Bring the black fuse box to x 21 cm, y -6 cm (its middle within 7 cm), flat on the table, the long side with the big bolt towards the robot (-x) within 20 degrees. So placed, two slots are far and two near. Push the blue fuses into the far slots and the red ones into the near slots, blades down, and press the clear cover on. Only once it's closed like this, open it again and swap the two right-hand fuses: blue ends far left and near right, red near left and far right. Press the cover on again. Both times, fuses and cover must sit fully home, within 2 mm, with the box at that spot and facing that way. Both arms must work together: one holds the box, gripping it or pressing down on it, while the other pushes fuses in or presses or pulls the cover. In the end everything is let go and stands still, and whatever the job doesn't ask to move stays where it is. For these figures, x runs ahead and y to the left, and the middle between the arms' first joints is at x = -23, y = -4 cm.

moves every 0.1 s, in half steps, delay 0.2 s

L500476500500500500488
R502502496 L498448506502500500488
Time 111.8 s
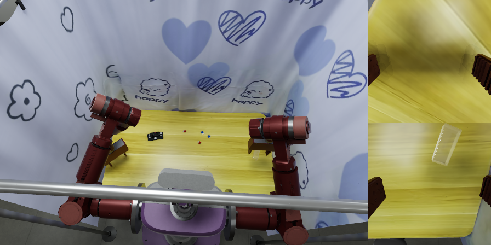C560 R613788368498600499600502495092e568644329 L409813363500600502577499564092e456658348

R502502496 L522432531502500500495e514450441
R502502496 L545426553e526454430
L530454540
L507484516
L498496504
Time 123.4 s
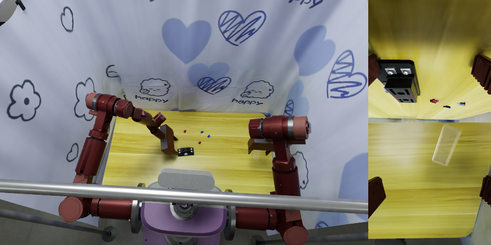C560 R613788368498600499600502495092e568644329 L497816388545589504489501599091e446663358

hold
L498498500
L498496498
hold
hold
L500502500
L500504500
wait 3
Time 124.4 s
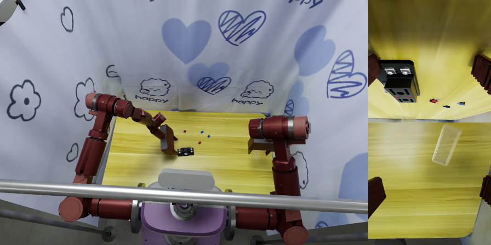C560 R613788368498600499600502495092e568644329 L497816388545589504489501599091e446663358

hold
hold
L500502500
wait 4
R500496500500500500460
R500492500500500500460
R479466513500500500461e508474469
R458442527500500500475e497466452
R446438537502498500491
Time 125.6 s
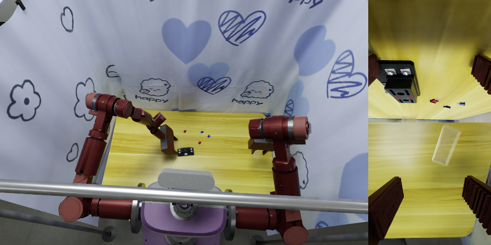C560 R613786368498600499600502494049e568643327 L497816388545589504489501599091e445663358

R442446538
R465470522e495488478
R492492504e518488493
hold
hold
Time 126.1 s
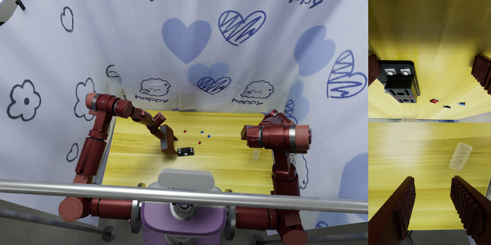C560 R602774375498600499600502494033e564639319 L497816388545589504489501599091e445663358

hold
R494508504498496500500e502504508
R481524513492482496500e505512524
R459546524488464493500e507524544
R438568538486450493500e510536560
R415582551486440495500e514548573
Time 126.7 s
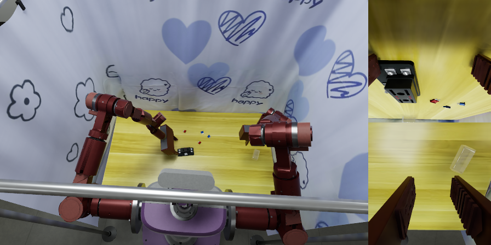C560 R599777377500600496600500504033e566641322 L497816388545589504489501599091e445663358

R394590563490434499500e517558579
R376592572496434502500e519568581
R364588576500440506500e519574579
R360578579505446510500e518578573
R372564576509456511500e518574561
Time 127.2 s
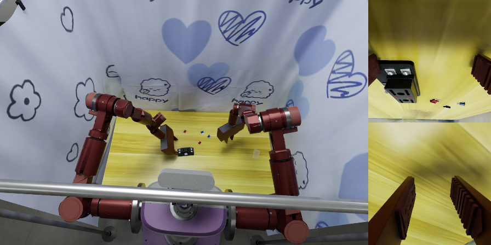C560 R572799394508599491582499557033e569654340 L497816388545589504489501599091e445663358

R394548565511468511500e515564547
R417534551509478510500e512552535
R452520529504488506500e507532522
R483508511e504512508
hold
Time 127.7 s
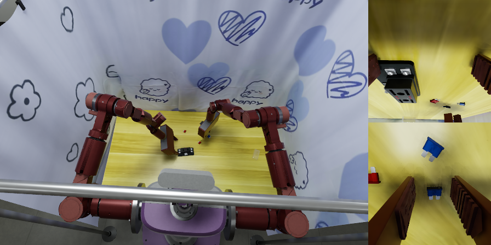C560 R544811411500600500559500580033e573670354 L497816388545589504489501599091e445663358

hold
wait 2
R508510496e502500500
R521526489e502504502
R525530486500498500500e502506502
R514516493e502502502
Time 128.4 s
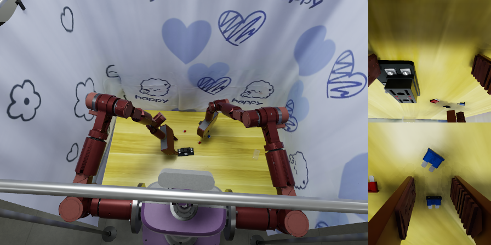C560 R544814412500600501558499581033e574671355 L497816388545589504489501599091e445663358

R504504500
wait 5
R500502500
R500504500
R500504500e514504507
R500504500e519504509
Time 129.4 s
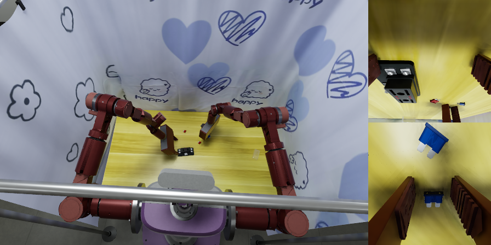C560 R546817410500600500558500582033e574672355 L497816388545589504489501599091e445663358

R500500500
R500500500
R502500500
R502498500
R500496498
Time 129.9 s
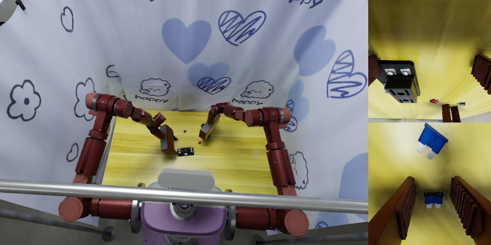C560 R546817410500600500558500581033e577673356 L497816388545589504489501599091e445663358

hold
hold
hold
hold
R500500500500500500467
R500500500500500500467
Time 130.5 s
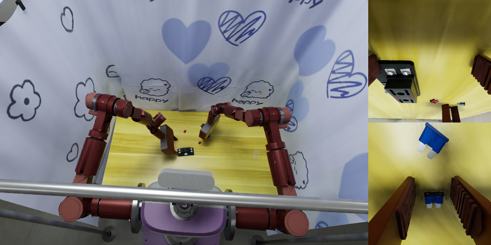C560 R546817410500600501558500581033e577673356 L497816388545589504489501599091e445663358

R500500500500500500483
R500500500500500500483
R500500500500500500483
R500492500
R500484500
R500464502
R500448502
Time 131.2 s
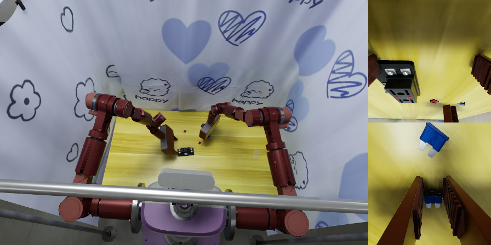C560 R546816410500600501558500581017e577671355 L497816388545589504489501599091e445663358

R488434495
R477422485e506450472
R486452493e509470485
R494488500
hold
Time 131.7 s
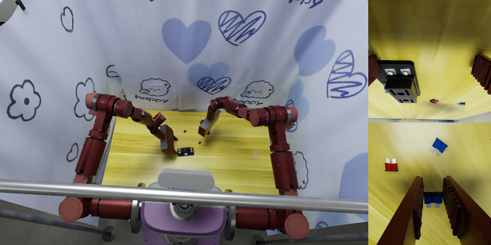C560 R543801408500600501558500581018e577662351 L497816388545589504489501599091e445663358

hold
R498500500e498500498
R496506500504496500490e496498498
R494512498508492502490e496496496
R490516497510486501490e492494492
R488520497514484501490e487492491
R486522495518480503490e485490489
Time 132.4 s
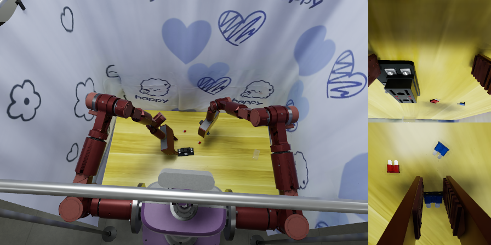C560 R542802408499600504554497584018e577661350 L497816388545589504489501599091e445663358

R486520493520476503490e483488487
R485520489522476501490e481488485
R483518485524474501490e481488485
R483512483526472500490e481488483
R485506479526472500490e479486481
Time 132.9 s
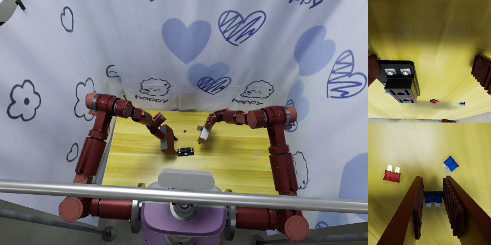C560 R538808406494597522536481591018e573658346 L497816388545589504489501599091e445663358

R486500475526470500490e479488481
R488494473528472500490e479488479
R490488471528474498490e477488479
R492484466528474498490e479490479
R494478464526476498490e479490481
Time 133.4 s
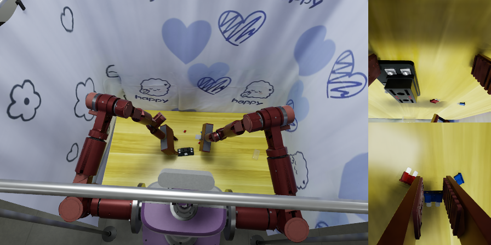C560 R535808399485589543511458590018e568655342 L497816388545589504489501599091e445663358

R494474464524476497490e481490481
R496470466524478499490e483492483
R496470468524482499490e485494485
R498470470520484497490e485494485
R500472472516488497490e487494487
